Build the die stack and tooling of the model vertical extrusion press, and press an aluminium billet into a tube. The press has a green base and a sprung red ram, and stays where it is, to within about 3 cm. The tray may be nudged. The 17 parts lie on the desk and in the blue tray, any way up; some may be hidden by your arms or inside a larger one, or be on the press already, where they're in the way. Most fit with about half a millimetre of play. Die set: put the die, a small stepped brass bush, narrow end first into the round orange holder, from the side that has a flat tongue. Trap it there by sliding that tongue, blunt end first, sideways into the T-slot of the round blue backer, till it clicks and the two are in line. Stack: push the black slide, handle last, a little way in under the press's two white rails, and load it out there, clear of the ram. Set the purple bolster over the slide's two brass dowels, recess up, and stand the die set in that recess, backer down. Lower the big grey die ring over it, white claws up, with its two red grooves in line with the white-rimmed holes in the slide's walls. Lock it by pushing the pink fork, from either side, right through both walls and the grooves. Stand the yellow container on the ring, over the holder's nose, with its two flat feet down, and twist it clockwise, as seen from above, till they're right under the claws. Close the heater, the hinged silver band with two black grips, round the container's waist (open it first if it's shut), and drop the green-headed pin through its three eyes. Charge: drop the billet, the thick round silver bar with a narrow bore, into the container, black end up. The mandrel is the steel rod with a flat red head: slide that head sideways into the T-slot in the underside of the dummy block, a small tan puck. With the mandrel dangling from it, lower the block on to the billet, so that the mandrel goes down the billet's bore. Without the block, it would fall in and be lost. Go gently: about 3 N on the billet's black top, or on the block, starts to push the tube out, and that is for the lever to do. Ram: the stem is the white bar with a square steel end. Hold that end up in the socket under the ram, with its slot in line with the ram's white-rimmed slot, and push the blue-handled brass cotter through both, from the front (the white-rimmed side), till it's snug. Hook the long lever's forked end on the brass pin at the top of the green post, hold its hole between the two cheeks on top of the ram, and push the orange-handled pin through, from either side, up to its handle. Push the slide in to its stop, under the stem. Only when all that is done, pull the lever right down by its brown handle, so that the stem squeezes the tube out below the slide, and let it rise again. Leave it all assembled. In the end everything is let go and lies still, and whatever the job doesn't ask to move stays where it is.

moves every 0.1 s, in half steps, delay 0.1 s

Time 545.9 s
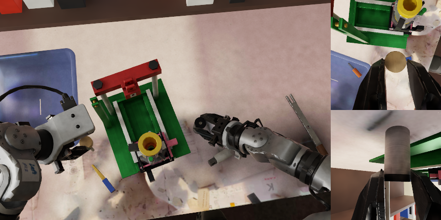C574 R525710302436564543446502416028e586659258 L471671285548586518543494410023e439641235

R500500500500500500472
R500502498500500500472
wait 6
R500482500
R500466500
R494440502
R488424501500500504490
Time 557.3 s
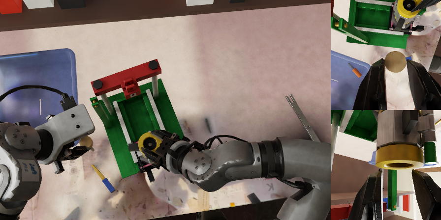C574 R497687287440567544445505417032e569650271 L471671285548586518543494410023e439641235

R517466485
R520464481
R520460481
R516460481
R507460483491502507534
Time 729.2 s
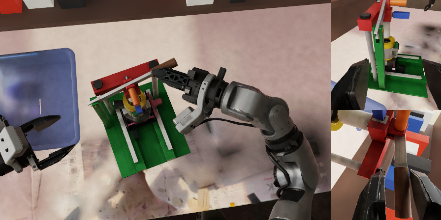C574 R502663315413526541466407488029e569676270 L461674292587517546547501412059e432672223

R507488509
R507488509
R509486509504504502500
R509486509504504502500
R509486509504504502500
R509486511504506502500
R509486511504506502500
R507488509504504502500
R507488509504504502500
R507488509
R507488509502504502500
R507488509502504502500
R507488509502504502500
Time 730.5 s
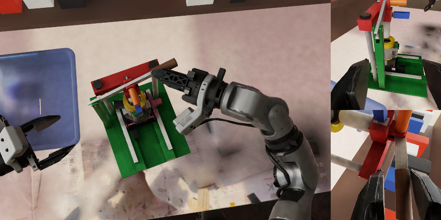C574 R502663315412526540466407487029e569676270 L461674292587517546547501412059e432672223

R507488509502504502500
R507488509502506502500
R507488509502506502500
R507488509502506502500
R507488507
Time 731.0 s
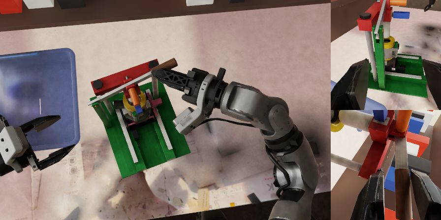C574 R502663315413527541466407488029e569676270 L461674292587517546547501412059e432672223

R507488507
R514484503
R520478502
R526474496
R529470492
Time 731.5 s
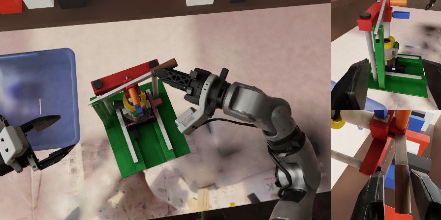C574 R505662315413527542465407488029e571675269 L461674292587517546547501412059e432672223

R531468488
R527470490
R525470490
R527470490
R529470490
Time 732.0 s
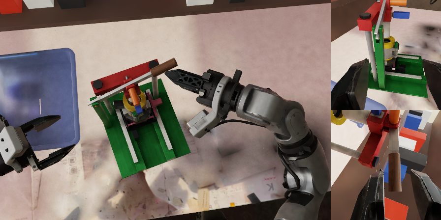C574 R510658313413527542465407488029e574674267 L461674292587517546547501412059e432672223

R529470488
R529470488
R521476492
R512482497
R506488500
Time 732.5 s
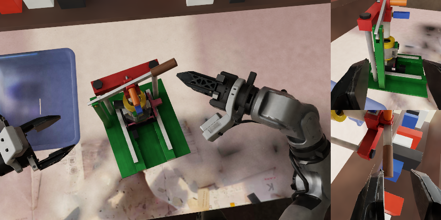C574 R514655310413527542466407488029e577672266 L461674292587517546547501412059e432672223

R506490502
R506488502
R506488504
R506490504
R508490505
R506488504
R506488504
R508488505
R508488505
R506488504
R506488504
R506488504
R506488504
R506488504
R506490504
R506490502
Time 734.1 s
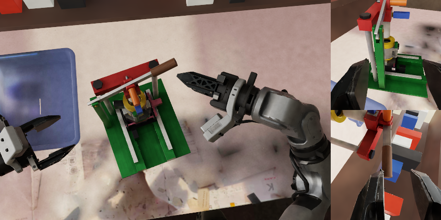C574 R514655311413526542466407488029e577672266 L461674292587517546547501412059e432672223

R504492502
R502494502
R502496502
R502496502
R502496502
R502496500
R502496500
R502496500
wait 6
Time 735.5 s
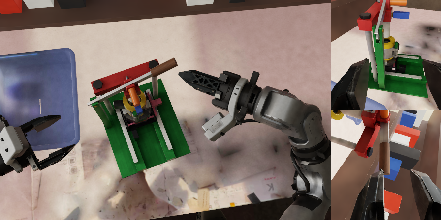C574 R515654311413525543467407487029e577672266 L461674292587517546547501412059e432672223

hold
hold
hold
hold
hold
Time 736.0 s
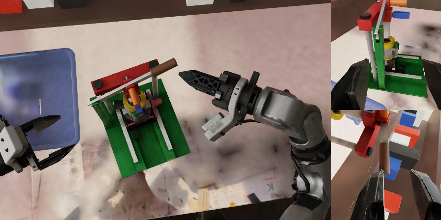C574 R515654311413525543467407488029e577672266 L461674292587517546547501412059e432672223

hold
hold
hold
hold
hold
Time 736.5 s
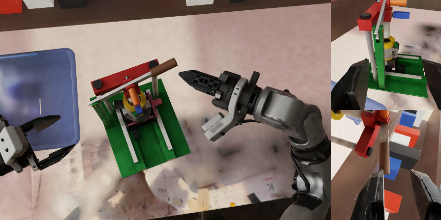C574 R515654311413525543467407488029e577672266 L461674292587517546547501412059e432672223

hold
hold
hold
hold
hold
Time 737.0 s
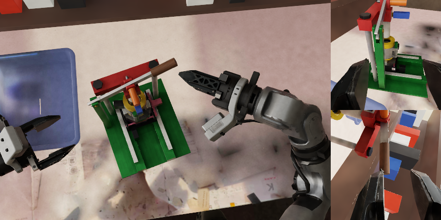C574 R515654311413525543467407488029e577672266 L461674292587517546547501412059e432672223

done
